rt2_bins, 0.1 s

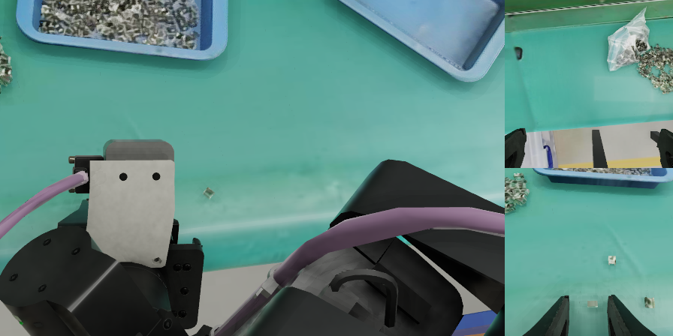R 282 -70 13, 83 0 -56, 1 -100 1, 25. L 275 277 316, 49 1 -87, 2 -100 -1, 90. Camera 3 3 714, 40 -23 -89, -9 -97 21

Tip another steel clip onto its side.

0 127 127 129 127 129 128 182 128 128 128 128 128 128 0
